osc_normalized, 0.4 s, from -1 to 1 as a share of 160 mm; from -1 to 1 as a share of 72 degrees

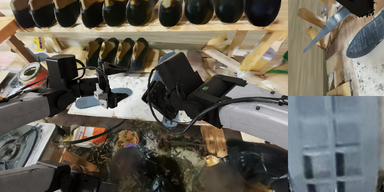R 286 73 144, 32 58 -75, -16 -75 -65, 66. L 326 173 178, 50 -80 -33, -46 8 -89, 93. Camera 42 1 556, 53 21 -82, 21 -97 -11

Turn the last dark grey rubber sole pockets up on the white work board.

[0.041, 0.249, -0.295, -0.317, -0.024, 0.137, 0.45, 0.065, 0.519, -0.095, 0.121, 0.244, 0.254, -1.00]
